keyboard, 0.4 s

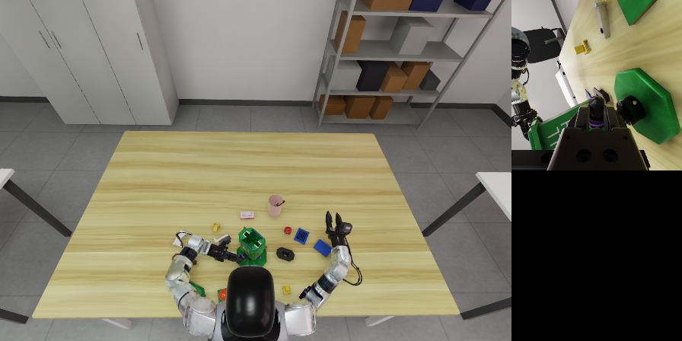R 329 854 503, 0 -9 100, -94 -35 -3, 37. L -47 1021 383, 89 43 -15, -36 86 36, 15. Camera 1116, 2 76 65, 100 -3 0

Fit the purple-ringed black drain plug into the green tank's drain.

R> x1 L> d7 f1 w7 x15
